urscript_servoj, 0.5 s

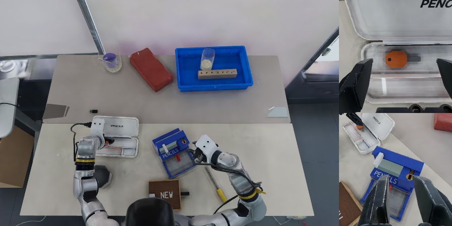R joints -30 -69 -21 -30 68 77 33, 276 -141 213, 55 63 -55, 75 -66 0, 24. L joints -62 40 -14 31 -34 84 -10, 388 216 53, 42 -5 -90, -13 -99 0, 72. Camera 36 -45 1039, 42 -3 -91, -7 -100 0
servoj([-0.5282, -1.2040, -0.3698, -0.5231, 1.1902, 1.3518, 0.5761]) # right
rq_move(179) # right
servoj([-1.0837, 0.6929, -0.2495, 0.5495, -0.5900, 1.4724, -0.1792]) # left
rq_move(32) # left

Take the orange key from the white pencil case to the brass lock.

rq_move(181) # right
servoj([-1.2264, 0.6311, -0.4275, 0.8654, -0.5177, 1.3950, -0.3064]) # left
rq_move(34) # left
